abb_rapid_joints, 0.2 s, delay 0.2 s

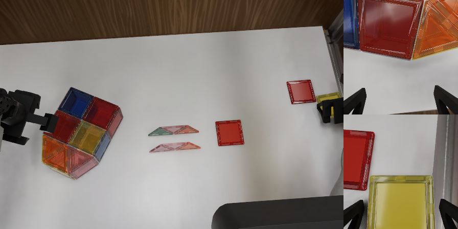R joints -1 5 -31 95 48 -44 58, 525 -411 15, 55 8 -83, 12 -99 -2, 88. L joints 0 58 -9 -100 -33 -5 80, 491 458 131, 12 -4 -99, -94 33 -13, 82. Camera 146 111 1002, 36 -3 -93, -8 -100 0
T_ROB_R: MoveAbsJ [-0.5,4.7,-30.5,94.9,48.3,-43.8,58.0], vmax, fine, tool0;
T_ROB_R: g_MoveTo 88.5;
T_ROB_L: MoveAbsJ [-0.5,58.3,-9.1,-100.2,-33.2,-5.3,79.7], vmax, fine, tool0;
T_ROB_L: g_MoveTo 81.9;

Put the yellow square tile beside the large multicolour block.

T_ROB_R: MoveAbsJ [-0.6,4.7,-30.6,94.8,48.1,-43.6,57.8], vmax, fine, tool0;
T_ROB_R: g_MoveTo 87.7;
T_ROB_L: g_MoveTo 83.1;
